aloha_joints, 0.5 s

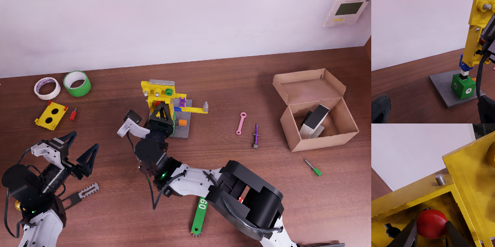R joints 51 119 67 54 63 -67, 429 47 215, 98 -20 1, -10 -41 90, 25. L joints 27 76 26 39 62 6, 344 261 216, 82 -57 -8, -57 -82 7, 76. Camera -1 1 919, 47 -3 -88, -9 -100 -2
[0.465, 1.331, 0.460, 0.685, 1.081, 0.100, 0.81, 0.884, 2.079, 1.178, 0.941, 1.096, -1.166, 0.26]

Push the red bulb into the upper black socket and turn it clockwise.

[0.465, 1.331, 0.460, 0.685, 1.081, 0.100, 0.82, 0.860, 2.047, 1.197, 0.813, 1.065, -1.094, 0.00]
